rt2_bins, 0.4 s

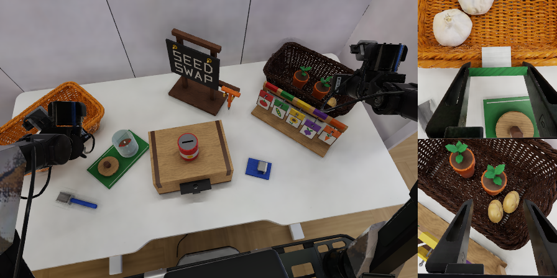R 447 -445 189, 72 -19 -67, -25 -97 1, 53. L 442 336 110, 53 42 -74, 62 -79 0, 54. Camera 45 7 757, 46 -9 -89, -18 -98 0

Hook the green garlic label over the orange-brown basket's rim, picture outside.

0 128 128 128 128 128 128 120 128 128 128 128 129 128 78
